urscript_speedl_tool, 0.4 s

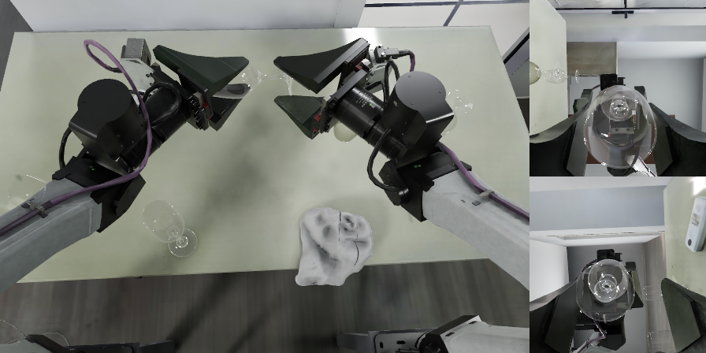R 39 459 335, -71 6 70, 3 100 -5, 82. L -31 444 333, 64 1 77, 0 -100 1, 55. Camera 718, 2 93 37, 100 -2 0

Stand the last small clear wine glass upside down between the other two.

speedl(in_tool([0.001, 0.000, 0.001, 0.00, -0.01, -0.01]), a=5) # right
rq_move(15) # right
speedl(in_tool([0.000, 0.001, 0.000, 0.00, 0.00, 0.00]), a=5) # left
rq_move(211) # left
